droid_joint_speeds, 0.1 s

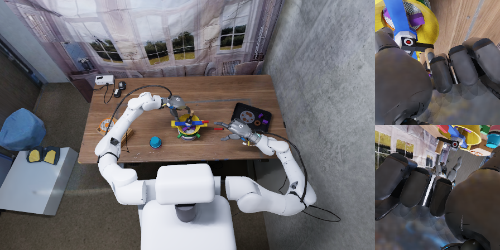R joints -92 -67 17 -100 -42 53 -33, 379 -215 249, 34 61 -71, -66 -39 -65, 92, tips -66 -117 229, -63 -231 227, -17 -148 130, 6 -146 128, 25 -145 122. L joints 8 39 49 -89 26 -36 -41, 515 6 206, 0 0 -100, 67 -74 -1, 72, tips -88 126 220, -90 211 218, -37 148 124, -17 150 123, 3 155 118. Camera -130 -5 1335, 46 -2 -89, -5 -100 -1

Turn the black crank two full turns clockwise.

[0.01, 0.02, 0.01, 0.00, 0.00, 0.00, 0.02, 0.01, 0.000, 0.000, 0.000, 0.000, 0.000, 0.000, 0.000, 0.000, 0.000, 0.000, 0.000, 0.000, 0.000, 0.000, 0.000, 0.14, -0.04, 0.01, -0.42, 0.07, 0.39, -0.09, 0.20, 0.000, 0.000, 0.000, 0.000, 0.000, 0.000, 0.000, 0.000, 0.000, 0.000, 0.000, 0.000, 0.000, 0.000, 0.000]
